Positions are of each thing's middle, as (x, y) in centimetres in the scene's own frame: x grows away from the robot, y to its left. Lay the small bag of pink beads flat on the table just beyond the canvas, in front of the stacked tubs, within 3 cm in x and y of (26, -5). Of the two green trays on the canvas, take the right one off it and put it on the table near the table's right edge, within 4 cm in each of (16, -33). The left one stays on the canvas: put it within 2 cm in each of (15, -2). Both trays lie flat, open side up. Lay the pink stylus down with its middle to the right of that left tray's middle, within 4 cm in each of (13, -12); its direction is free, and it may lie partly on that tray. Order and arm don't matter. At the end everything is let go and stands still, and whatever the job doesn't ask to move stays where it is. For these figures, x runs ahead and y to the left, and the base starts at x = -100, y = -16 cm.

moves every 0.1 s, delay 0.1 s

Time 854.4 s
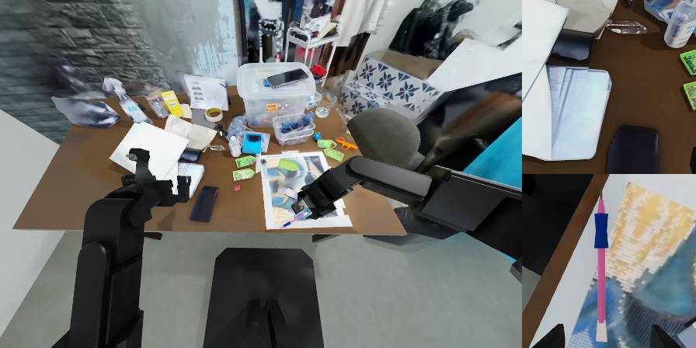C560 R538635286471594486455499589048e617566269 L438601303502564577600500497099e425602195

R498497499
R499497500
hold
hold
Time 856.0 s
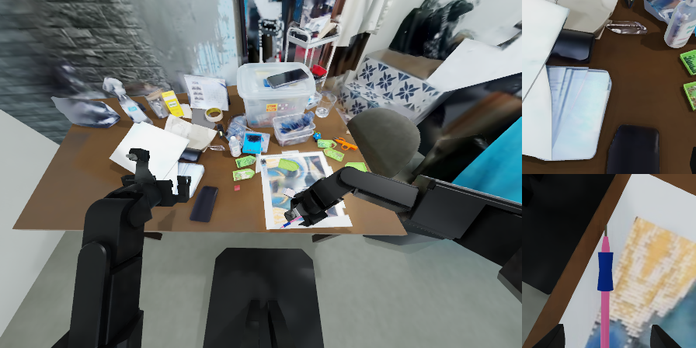C560 R532641283468594486454498589048e614572267 L438601303502564577600500497099e425602195

R498518498
R499515499
R500513500
R501512500
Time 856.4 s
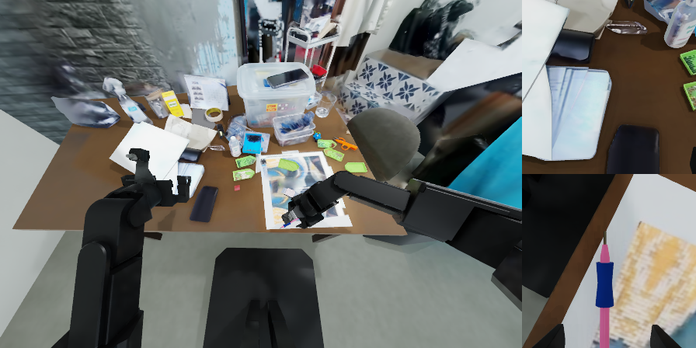C560 R531645282468594486455498589048e612575267 L438601303502564577600500497099e425602195

R501511500
R501511499
R501510500
R501510499
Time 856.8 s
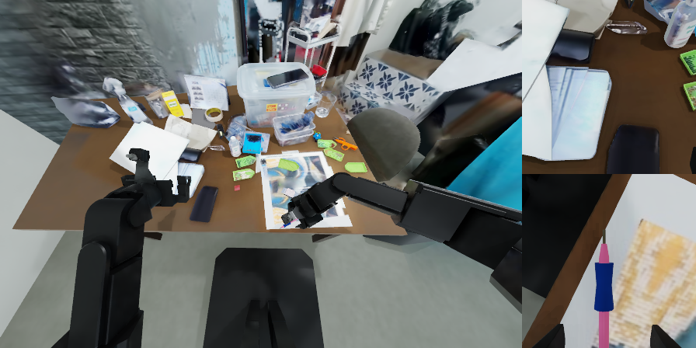C560 R531647282468594486455498589048e612575266 L438601303502564577600500497099e425602195

R501510500
R501511500
R501511500
R501509500499500498492
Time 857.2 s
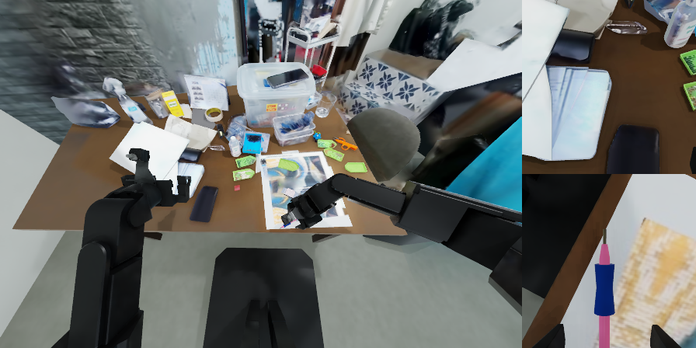C560 R531649282468594486455498589048e611576266 L438601303502564577600500497099e425602195

R501507499499500498492
R501506499500500498485
R501506499500500499485
R501505498499500499485
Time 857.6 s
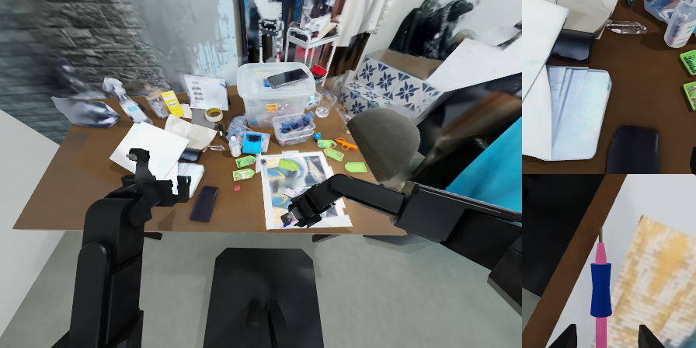C560 R530649282468594486456498590030e611576266 L438601303502564577600500497099e425602195

R502506498499499498485
R501506498499499498487
R501506500500500498490
R501506502501501499493
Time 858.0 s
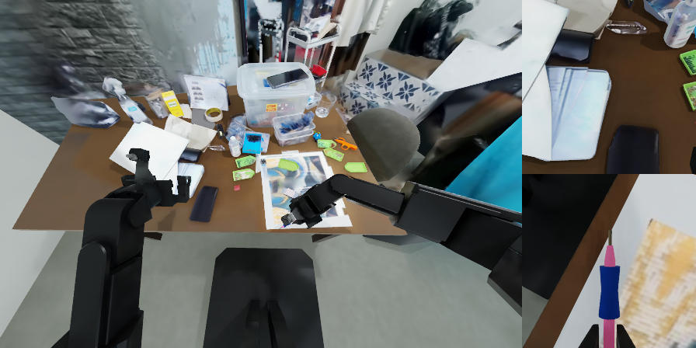C560 R531649281468593484454499589009e611576266 L438601303502564577600500497099e425602195

R501506502500501499494
R501506502501501498495
R501506502501501498495
R501496502
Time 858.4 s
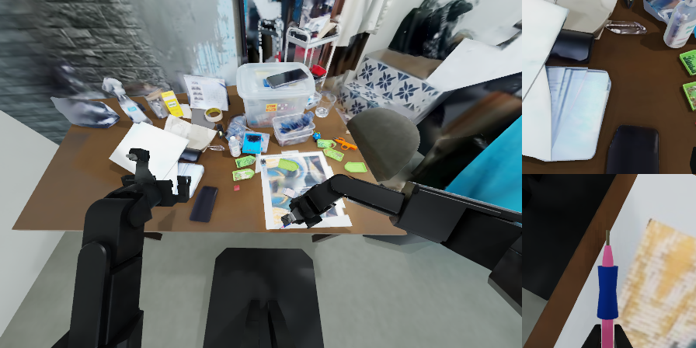C560 R531649281468593485455499589007e611576266 L438601303502564577600500497099e425602195

R501487502
R502477507
R504471514
R506474524503499500494
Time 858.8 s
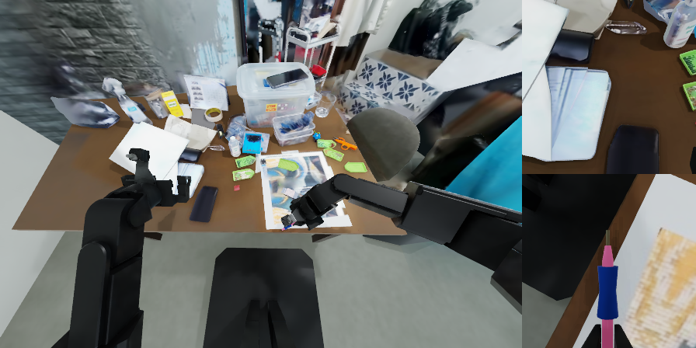C560 R531645279469593482455503590007e612575266 L438601303502564577600500497099e425602195

R507478529504500500494
R504488521
R504495513
R502498509
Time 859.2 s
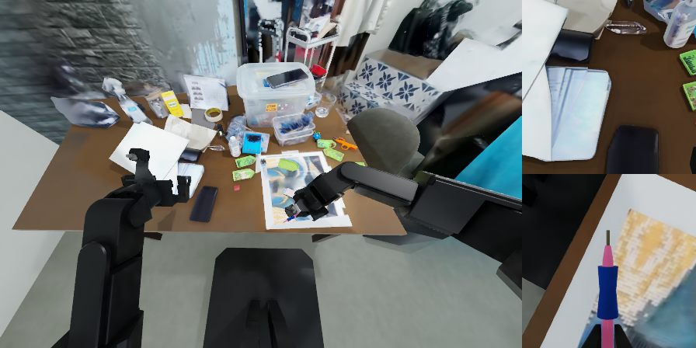C560 R533639284468593484455501589007e614571269 L438601303502564577600500497099e425602195

R502498509
R502498509
R502498509
R502498509
R501498508
R501499505
R501500502
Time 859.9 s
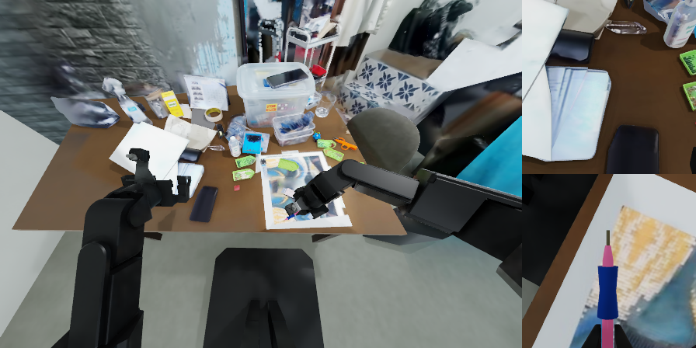C560 R533638286469594485455500589007e614570269 L438601303502564577600500497099e425602195

R501500502
hold
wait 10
R505500511500498500494
R509500522500497500494
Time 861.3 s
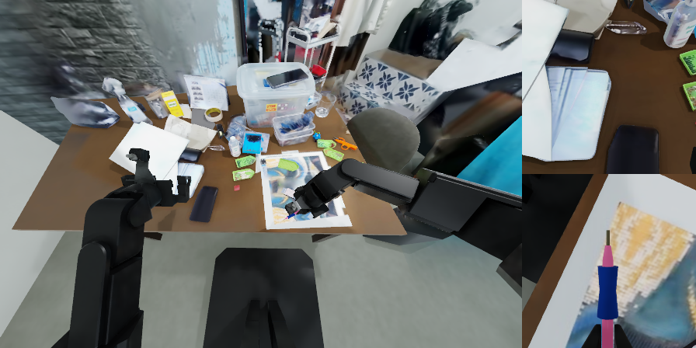C560 R533638286469594484454500589007e614569270 L438601303502564577600500497099e425602195

R517501542502497499494
R519501550501495499494
R520500558501494499494
R519499561501493500494
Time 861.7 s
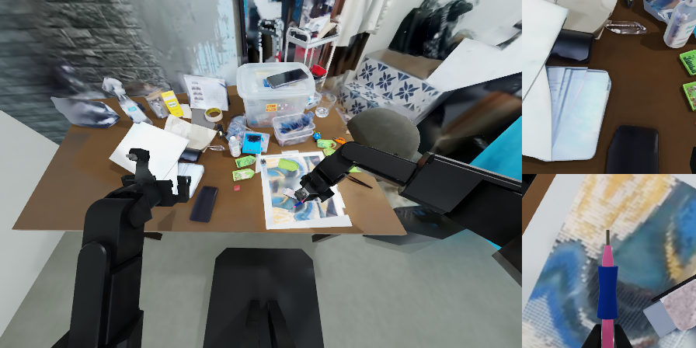C560 R542639300471594481446500584007e612564276 L438601303502564577600500497099e425602195

R519498556501494500494
R520500549501494498494e477460538
R520506540500493497494e474465534
R523510538500493495494
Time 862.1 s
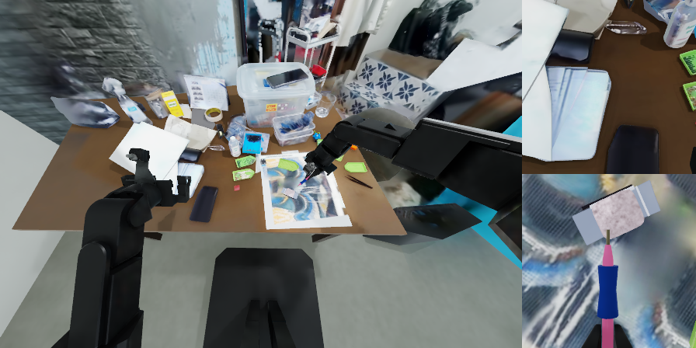C560 R549637322469593479438497578007e605553289 L438601303502564577600500497099e425602195

R516514529499496497494
R516519525500497496494
R512521516500498497494
R509522511500499497494
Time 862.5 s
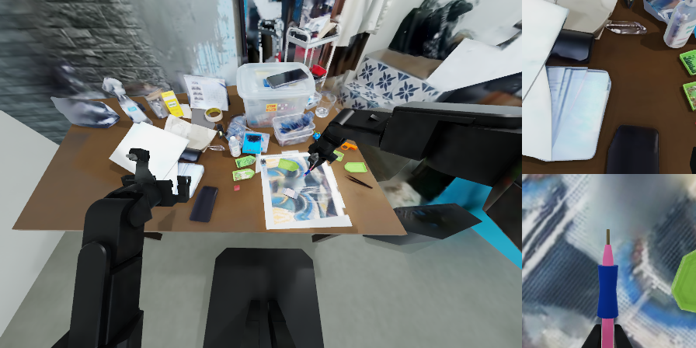C560 R555642334472593477432498574007e595547297 L438601303502564577600500497099e425602195

R504519504
R502519498
R500515495
R500516491
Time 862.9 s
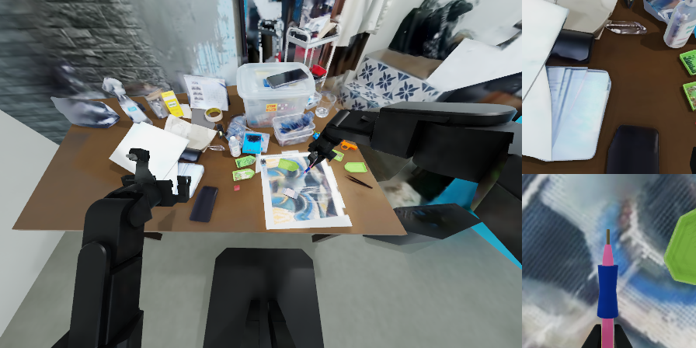C560 R557645339473594479433497574007e590548300 L438601303502564577600500497099e425602195

R499515489498498499523
R498513489498498499523
R498510490498498499518
R498510490
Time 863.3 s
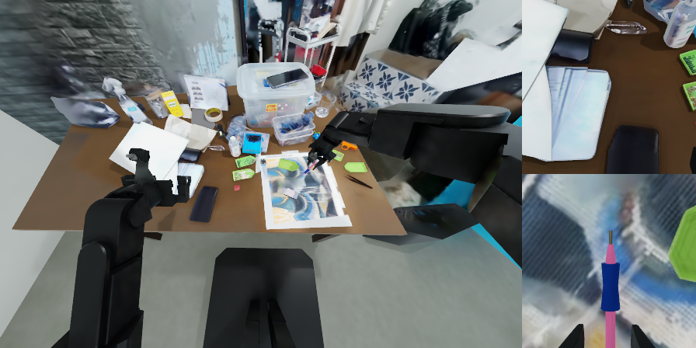C560 R557646339473594479433497574027e589549300 L438601303502564577600500497099e425602195

R498510490
R498510490
R498510490
R498510490
R498507492
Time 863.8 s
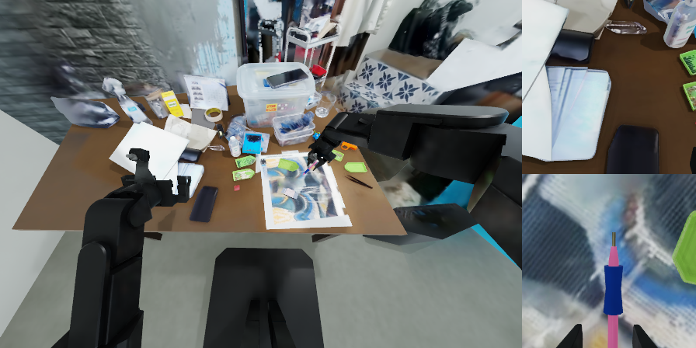C560 R557648338474594478432498573028e589549300 L438601303502564577600500497099e425602195

R499503496
hold
hold
R501488501
R502476502
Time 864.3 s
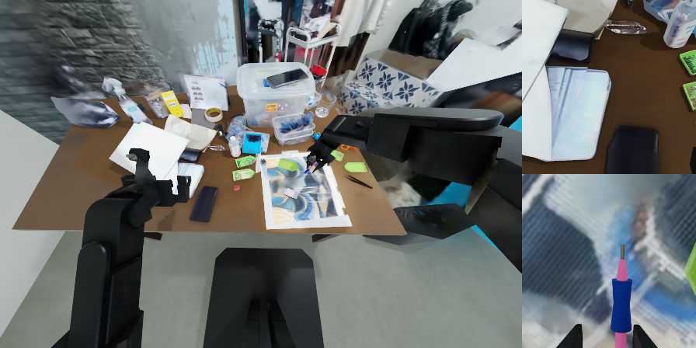C560 R557649336475594477432500573028e589550300 L438601303502564577600500497099e425602195

R490464495495493506523
R481454493491488512523
R473468488488483513539
R468486478485482512528
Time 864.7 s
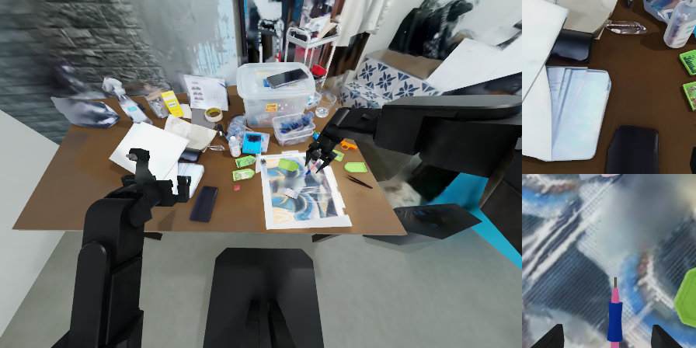C560 R553638331467587462425500566056e589545301 L438601303502564577600500497099e425602195

R467501475486484508532
R472504479488487507520
R483507482492493503514
R488509484496497500505
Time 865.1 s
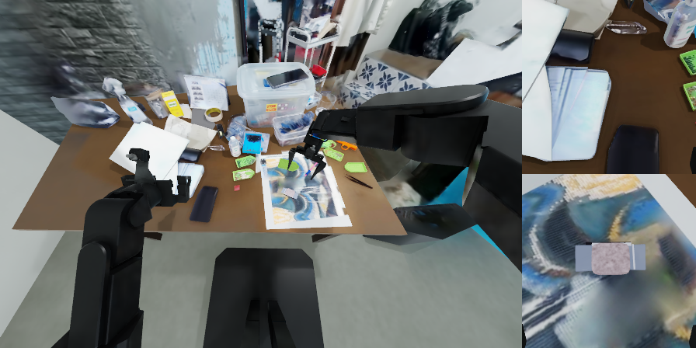C560 R539635323466572440412498548094e579544305 L438601303502564577600500497099e425602195

R492504490
R495501495
R497500497
R498500497
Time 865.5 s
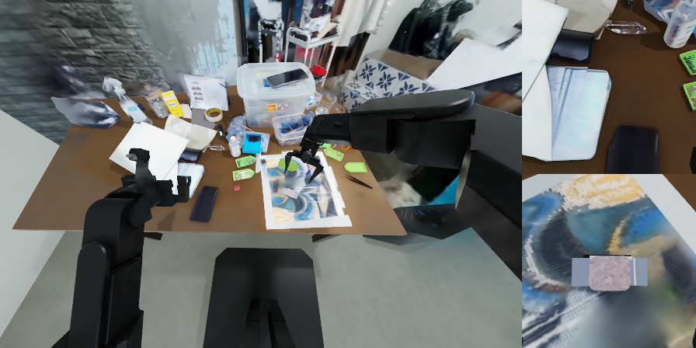C560 R537637321467571438411499547097e577546305 L438601303502564577600500497099e425602195

R498500497
R498500497
R498500497
R498500497
R498500498
R498500498
R498500498
R499500498
R499500498
R499500498
R499500498
R499500498
R499500498
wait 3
R495504492
R491508485500498500500
